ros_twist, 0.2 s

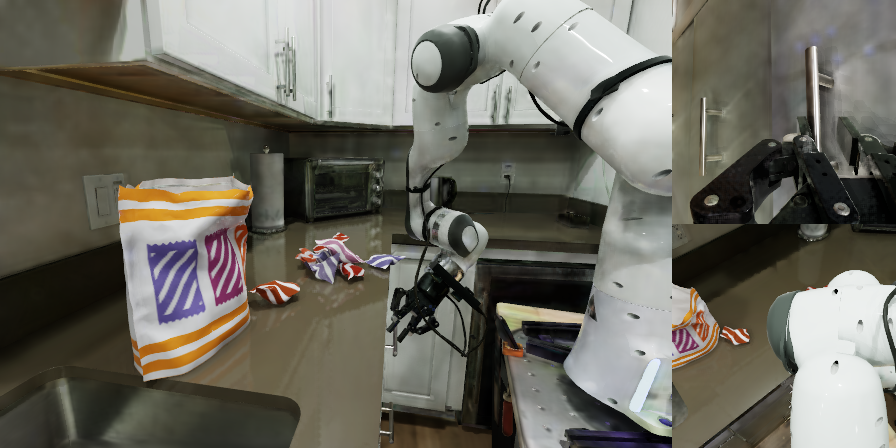R 357 -189 -110, 48 60 -64, 74 11 66, 28. Camera 237 528 308, 35 -91 -21, -93 -36 1

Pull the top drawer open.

twist: {linear: {x: 0.004, y: 0.004, z: -0.005}, angular: {x: 0.00, y: 0.01, z: 0.01}}
gripper: {position: 0.028}
